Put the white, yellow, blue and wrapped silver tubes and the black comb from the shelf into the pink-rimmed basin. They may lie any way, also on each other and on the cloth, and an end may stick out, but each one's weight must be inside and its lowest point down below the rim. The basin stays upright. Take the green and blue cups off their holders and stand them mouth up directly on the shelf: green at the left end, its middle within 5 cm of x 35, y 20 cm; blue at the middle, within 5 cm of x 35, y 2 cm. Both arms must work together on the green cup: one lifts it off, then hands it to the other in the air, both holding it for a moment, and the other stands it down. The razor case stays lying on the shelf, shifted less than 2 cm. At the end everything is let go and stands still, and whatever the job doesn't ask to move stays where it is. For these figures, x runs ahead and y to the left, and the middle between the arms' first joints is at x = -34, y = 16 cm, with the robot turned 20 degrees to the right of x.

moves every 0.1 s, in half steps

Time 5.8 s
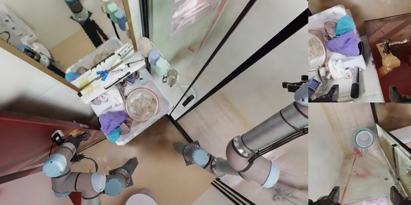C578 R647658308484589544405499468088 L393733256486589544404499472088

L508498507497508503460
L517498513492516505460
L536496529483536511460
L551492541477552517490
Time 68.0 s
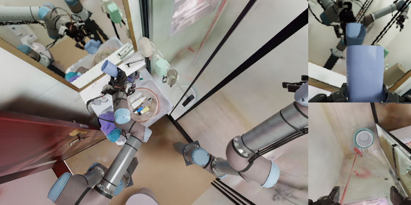C578 R647658308484589544405499468087 L444716346475529592577448538059

L408578510533488617490
L412580512530488614490
L419578510527488600490
L426576509525488588490
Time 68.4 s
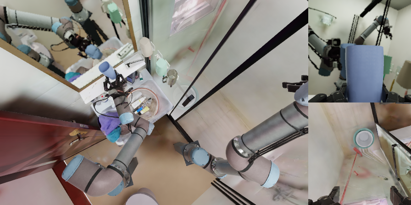C578 R647658308484589544405499468087 L436723348465505593591479535059

L438584511519490569490
L448592513514492552490
L461592513509494533490
L470590512505496521490
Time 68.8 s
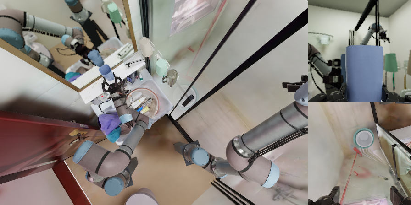C578 R647658308484589544405499468087 L429735349462487592592502538059

L479576509502498511490
L487562506
L492542504
L493526502
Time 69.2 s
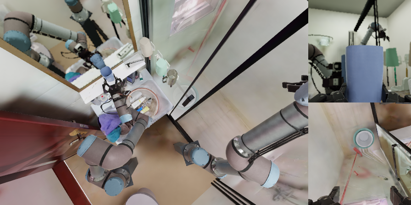C578 R647658308484589544405499468087 L427742350463484591592505539059

L496516500
L496510500
L496506499
L496504499
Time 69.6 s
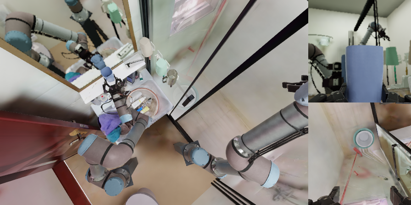C578 R647658308484589544405499468087 L427743350463484591592505539059

L496502499
L496502499
L496502499
L496502499
L496502499
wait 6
L500498500501500498521
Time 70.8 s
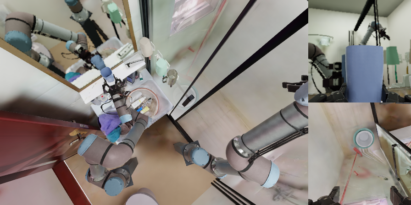C578 R647658308484589544405499468087 L427744350462485591592506539059

L502498501501500498521
L502498501501500498521
L502498501500500500521
L508498484500500500521
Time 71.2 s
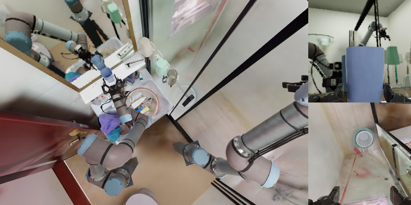C578 R647658308484589544405499468087 L426744350462485591592505539076

L515498467500500500507
L530498437
L542496411500502500500
L559488407498512499491
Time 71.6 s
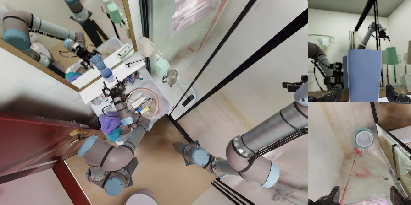C578 R647658308484589544405499468087 L429744344462485591592505539080

L572480412496520500491
L593460439491540501491
L612444463487558500490
L642422487483582500495
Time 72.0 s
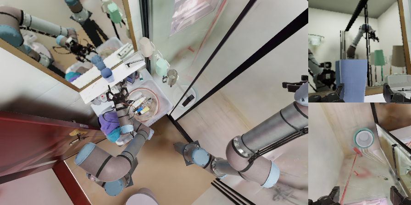C578 R647658308484589544405499468087 L440739336476487596597507525071

L666408502478600500500
L679400512474612501500
L689396515472618500500
L690398522472622500500
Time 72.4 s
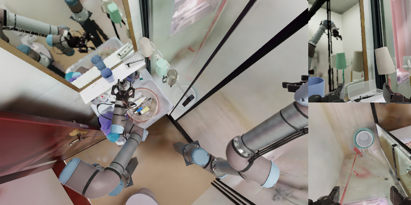C578 R647658308484589544405499468087 L461728338519497598598508481070

L690402524472622500500
L679412531472620500500
L669420534472616500500
L646436533477602500500
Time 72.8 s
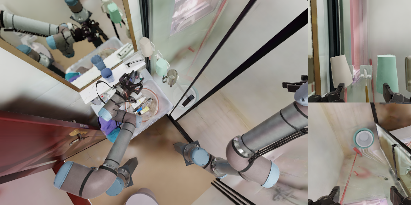C578 R647658308484589544405499468087 L484717343564507576576503436070

L625446532478590500500
L593460524483568500500
L570470518487552500500
L544482512492534499500
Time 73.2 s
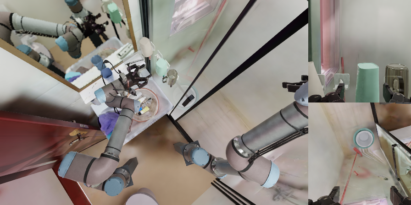C578 R647658308484589544405499468087 L496712346585512552553498415070

L525488507496520500500
L514494503498512499500
L506498502
hold
